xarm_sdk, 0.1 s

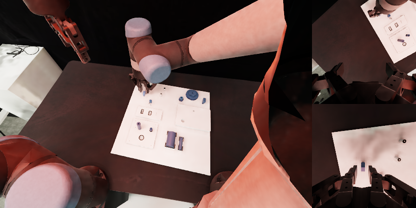R 407 83 50, 0 0 -100, -29 -96 0, 24. L 332 248 309, 2 1 -100, -67 -74 -2, 85. Camera 26 23 548, 52 0 -85, 3 -100 2
right.set_servo_cartesian([406.9, 83.0, 50.4, -180.0, 0.1, -16.7])
right.set_gripper_position(244)
left.set_servo_cartesian([332.3, 247.8, 308.8, -178.6, -0.4, -42.5])
left.set_gripper_position(849)

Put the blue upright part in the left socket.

right.set_servo_cartesian([406.1, 82.8, 45.2, -180.1, 0.2, -16.8])
right.set_gripper_position(242)
